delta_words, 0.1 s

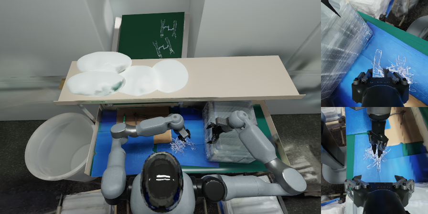R 295 1116 441, -40 91 5, 11 0 99, 102. L 181 1225 454, 38 92 -5, -79 29 -55, 33. Camera 1368, -2 85 52, 100 2 0

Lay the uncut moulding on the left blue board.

R right 0 tipaway 0 L right 4 down 7 away 3 ccw 1 tipright 1 close 1
